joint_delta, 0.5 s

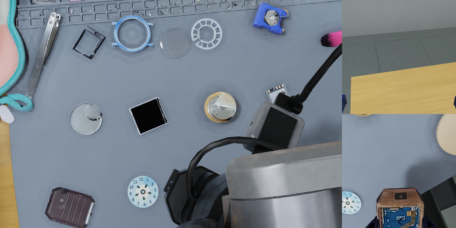R joints -81 -52 69 -133 -85 87 35, 218 -86 74, 0 0 -100, -44 -90 0, 40. L joints -23 10 13 -128 16 70 91, 538 228 214, 95 -12 -29, -12 -99 4, 103. Camera 310 8 703, 1 -8 -100, 1 -100 8

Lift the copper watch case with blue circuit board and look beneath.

R554505550556580459440491
